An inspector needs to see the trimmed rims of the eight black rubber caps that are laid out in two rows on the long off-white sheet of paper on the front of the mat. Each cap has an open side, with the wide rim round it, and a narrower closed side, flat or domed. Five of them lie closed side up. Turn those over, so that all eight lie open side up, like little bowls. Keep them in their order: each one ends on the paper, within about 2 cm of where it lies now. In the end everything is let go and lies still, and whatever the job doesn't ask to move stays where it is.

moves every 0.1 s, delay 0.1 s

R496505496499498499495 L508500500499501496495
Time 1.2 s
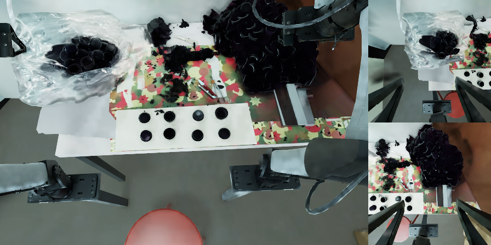C567 R570604348498587548600498506098 L393603340498587549600500503098

R492510492498496499495 L516500500498502492495
R484519485495490497492 L527501500496504486492
R478523480494485496492 L536501499495505481492
R480519483495485495492 L533500497496505482492
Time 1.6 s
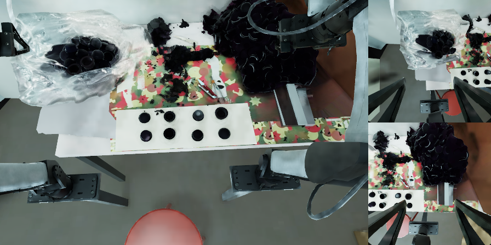C567 R566610345496590543599498513088 L398604341506588546600493500088

R481521482495485495492 L533500496496504482492
R480523481495486495492 L532500495496504482492
R477528478494485495492 L534501496495504481492
R483520483497488496492 L528501497496503484495
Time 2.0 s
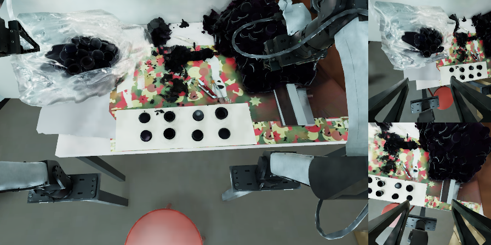C567 R559619338494594534596496529077 L406605340521588543598478497077

R484520485497489496492 L528503496495504484500
R483522485497488496492 L530505496495504483500
R478529481495485496492 L533508495493505481500
R484522485496489497492 L528507496494504484500
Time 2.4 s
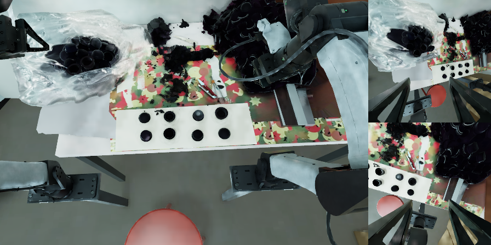C567 R554626334493595529592494540067 L413606340532586540594468494075

R485522486497489496494 L527505498495504484500
R484523486497489496500 L529505498495504483500
R480530481495486496500 L533506499495504482500
R486523485496490497500 L527504499496503484500
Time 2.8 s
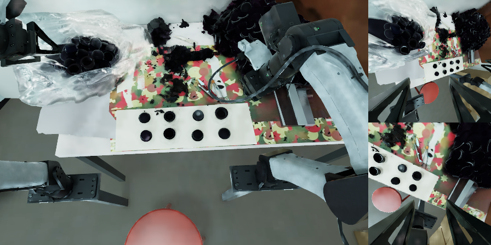C567 R546636327493598521584494555060 L421609339546582534588454493075

R486524487496491497500 L527504500497503484500
R485526487496490497500 L528504500497504483500
R482533483494488497500 L532505499496505482500
R487526486495491497500 L527500498498504484500
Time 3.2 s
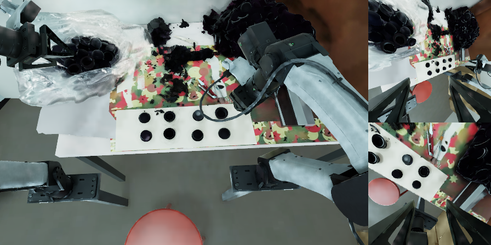C567 R542644323495599516577494564060 L427612339555578529583444493075

R488527489495492497500 L527500499498504484500
R487531489495491497500 L528502499498503483500
R485538486493488496500 L532504498497504481500
R489530489494491497500 L526500497498504484500
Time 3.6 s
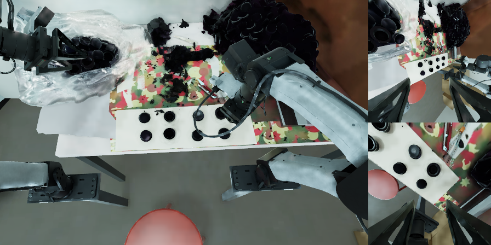C567 R537655318497600508567496574060 L435616339567571523574433493075

R490530492494489497500 L530500498498504481500
R491533494494487497500 L536503498498505478500
R494529493494488497500 L532504497498505480500
R496524494496491498500 L535503498498505479500
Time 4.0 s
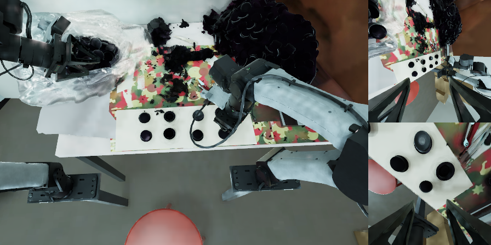C567 R535664316501600502561498580060 L443620339576563518564424494075

R496518497498494500500 L537502501499505476500
R497514496498495500500 L531501500499504480500
R499510495497496500500 L532501500499505479500
R500504495498497500500 L530498502500504479500
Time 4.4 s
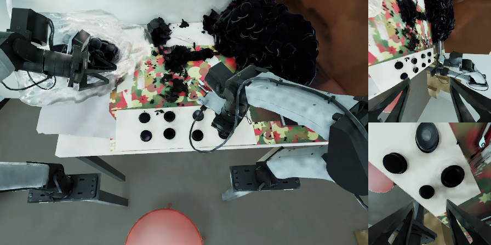C567 R534670317501600502557498582060 L453626338586549512550413495075

R500502495498497500500 L530501501499505479500
R501502493497498499500 L522496500500504484500
R502502492497498499500 L518491503501504485500
R502502492497498499500 L516494503501504487500
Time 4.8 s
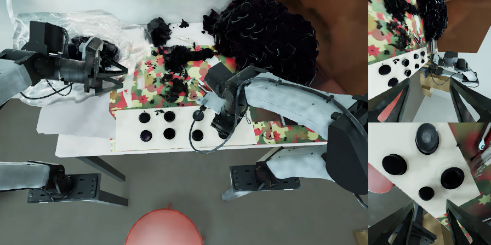C567 R533670317500600503556498583060 L460630338593537510537407496075

R502502492497498499500 L516499500499504488500
R502502492497498499500 L515501499498504489500
R502502492497498499500 L513499499499504490500
R503502492497498499500 L511498500500504491500
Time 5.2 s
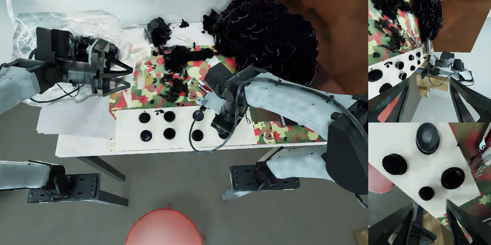C567 R533670317500600502556498583060 L464632338595529508530405497075

R503501492497498499500 L510498499500504491500
R502501494497498499500 L510499498499504492500
R501500494497498499500 L509499497499504492500
R501500494497499499500 L507497497500504494500
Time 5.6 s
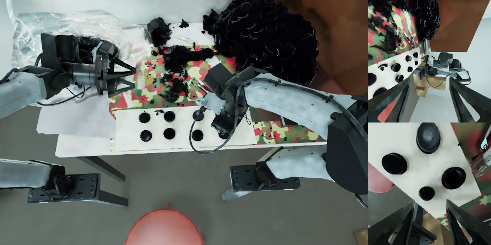C567 R533670317501600502556498583060 L466633339597524507524403498075

R501500494497499499500 L504496498500503495500
R501500494497499499500 L503495497500503496500
R502500495497499499500 L502497496500503497500
R502500495 L502499495499503498500
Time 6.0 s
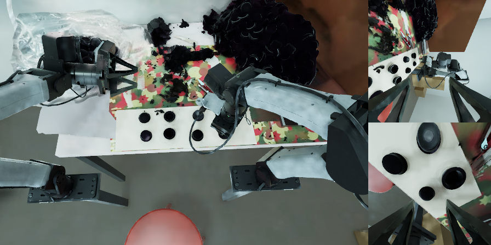C567 R533670317501600502555498583060 L467632339597522507522403497075

R501500495 L502499495499503498500
R501500495 L502499495499503498500
R501500496 L501499495499503498500
R501500496 L501499495499503498500
R501500496 L501499495499503498500
R501500496 L501499495499503498500
R501500496 L501499495499503498500
R501500496 L501499495499503498500
R500499497 L501499496500503498500
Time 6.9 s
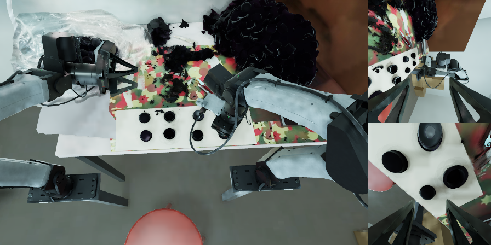C567 R534671316502600500555499584060 L467632339598521506521402497075

L501500497
hold
hold
hold
